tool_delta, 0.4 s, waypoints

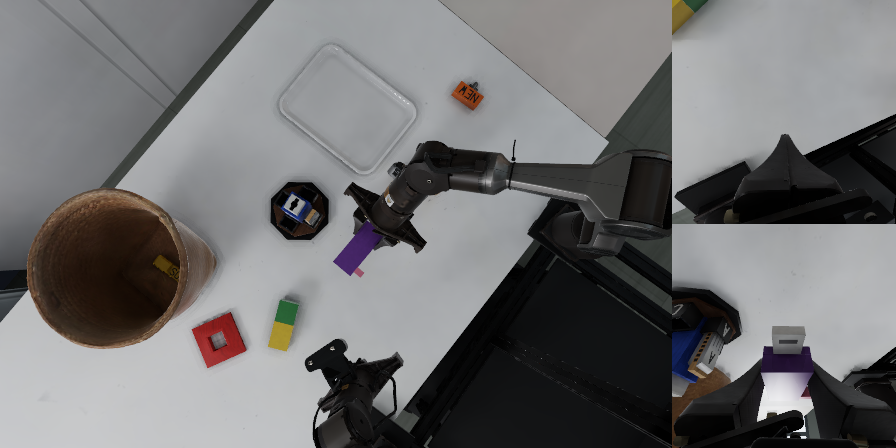R 63 811 39, -32 86 -40, 77 -1 -64, 42. L 55 821 -202, 20 96 17, 80 -26 55, 0. Camera 938, 0 100 7, 100 0 0

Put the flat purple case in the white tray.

R588382408520500530458 L500500500
